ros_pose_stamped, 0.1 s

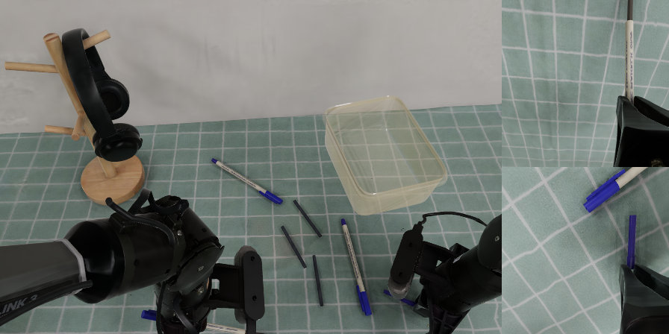R 230 -193 23, 6 15 -99, 87 -49 -3, 6. L 198 139 92, -1 13 -99, -100 -1 1, 8. Camera 35 38 641, 60 2 -80, -1 -100 -4
right_pose: {position: {x: 0.2304, y: -0.1933, z: 0.0235}, orientation: {x: -0.861, y: -0.502, z: -0.063, w: 0.052}}
right_gripper: {position: 0.0058}
left_pose: {position: {x: 0.1979, y: 0.1392, z: 0.0920}, orientation: {x: -0.708, y: 0.703, z: 0.048, w: 0.041}}
left_gripper: {position: 0.0077}

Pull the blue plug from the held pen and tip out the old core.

right_pose: {position: {x: 0.2330, y: -0.1960, z: 0.0135}, orientation: {x: -0.862, y: -0.500, z: -0.066, w: 0.045}}
right_gripper: {position: 0.0000}
left_pose: {position: {x: 0.1971, y: 0.1399, z: 0.0901}, orientation: {x: -0.708, y: 0.703, z: 0.051, w: 0.043}}
left_gripper: {position: 0.0000}
